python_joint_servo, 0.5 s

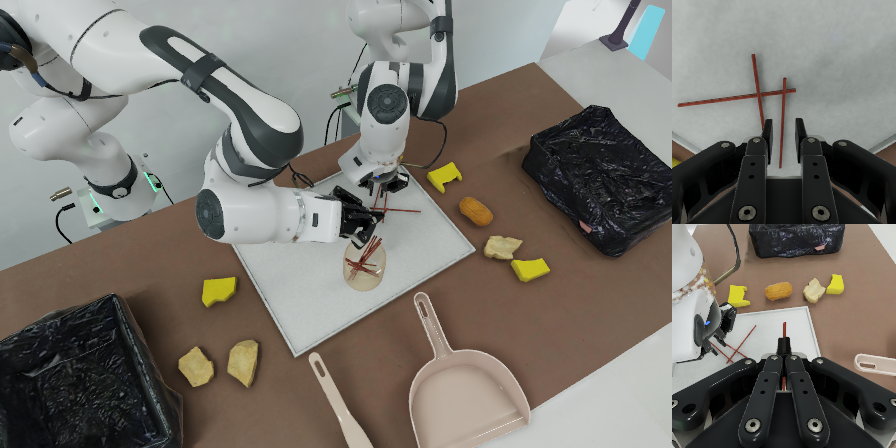R joints 22 8 7 -112 68 133 -101, 529 47 223, 2 82 -57, 100 -5 -3, 2. L joints -18 -1 -20 -132 1 122 4, 383 148 59, -14 11 -98, -64 -77 0, 22. Camera 906 -237 961, -46 24 -85, 46 89 0
right.servo_j([0.392, 0.144, 0.118, -1.961, 1.181, 2.320, -1.759])
right.gripper.move(0.002)
left.servo_j([-0.319, -0.023, -0.357, -2.309, 0.010, 2.136, 0.078])
left.gripper.move(0.022)

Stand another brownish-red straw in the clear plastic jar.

right.servo_j([0.394, 0.154, 0.130, -1.926, 1.236, 2.301, -1.813])
right.gripper.move(0.000)
left.servo_j([-0.321, -0.022, -0.359, -2.350, 0.021, 2.176, 0.111])
